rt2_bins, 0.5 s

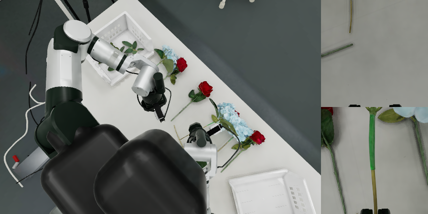R 321 -78 152, 39 16 -91, -23 -94 -26, 3. L 248 152 198, -11 -30 -95, -93 36 -1, 24. Camera 153 20 1056, 13 13 -98, 72 -69 0

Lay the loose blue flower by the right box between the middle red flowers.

0 146 143 126 128 129 147 255 128 128 128 128 128 128 185
